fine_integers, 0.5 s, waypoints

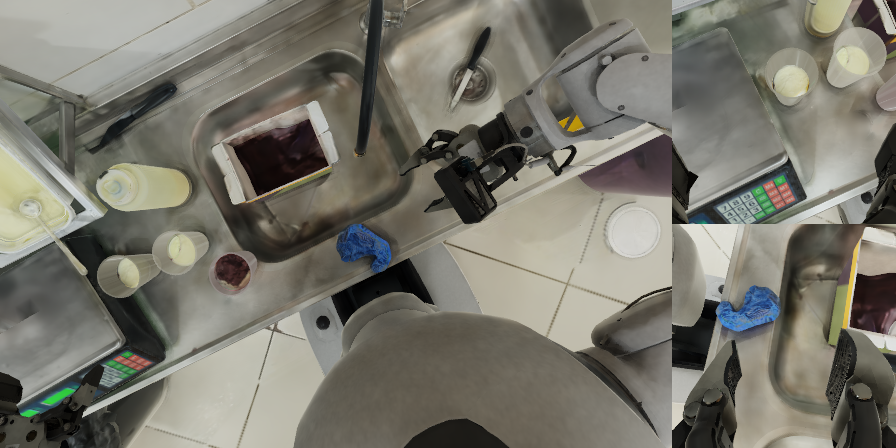R 248 -121 360, -10 82 -56, 99 14 2, 62. L 251 452 390, 73 -30 -61, -37 -93 1, 121. Camera 290 -13 889, -7 4 -100, -44 -90 0
24830,-12107,35991,-14962,-17403,-8143,6157,25071,45228,38980,26313,-4937,12828,12060

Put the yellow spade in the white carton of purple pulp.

32470,-23201,28938,-17135,-16709,-9658,6222,25071,45228,38980,26313,-4937,12828,12060
